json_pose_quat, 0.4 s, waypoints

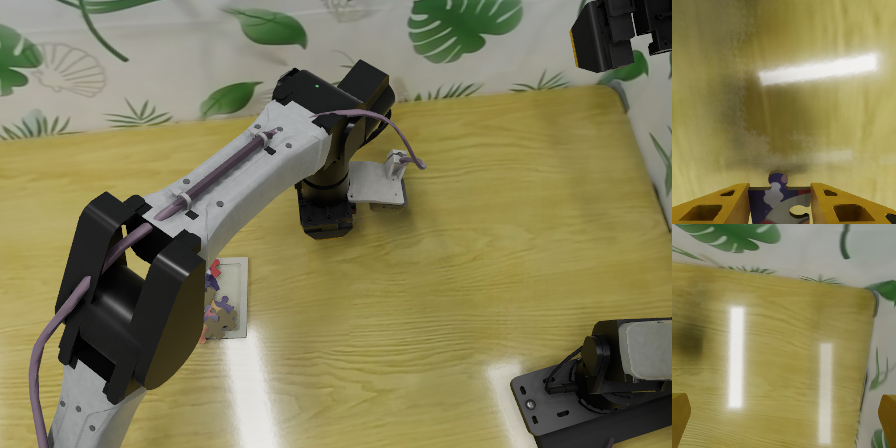R 279 -361 312, 45 0 -89, -2 -100 -1, 94. L 300 -55 46, 2 -2 -100, -99 17 -2, 29. Camera -14 23 753, 38 -11 -92, -28 -96 0
{"right": {"position": [0.279, -0.361, 0.312], "rotation": [0.002, -0.973, 0.012, -0.230], "gripper": 0.094}, "left": {"position": [0.300, -0.055, 0.046], "rotation": [0.003, -0.646, 0.764, -0.013], "gripper": 0.029}}

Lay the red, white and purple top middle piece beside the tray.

{"left": {"position": [0.295, -0.057, 0.030], "rotation": [-0.005, -0.639, 0.769, -0.003], "gripper": 0.025}}
